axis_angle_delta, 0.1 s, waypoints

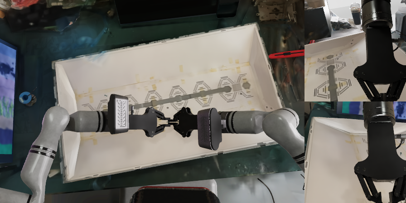R 278 -6 69, 11 74 -66, 99 0 16, 2. L 277 11 78, 8 -85 -51, -99 1 -16, 13. Camera 152 14 867, 24 5 -97, 0 -100 -5

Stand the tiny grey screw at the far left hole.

right position: 0.1 0.0 0.1; rotation: 0.95 0.22 0.21 0.2; gripper: 0.0
left rotation: -0.11 0.70 0.70 0.8; gripper: 0.6
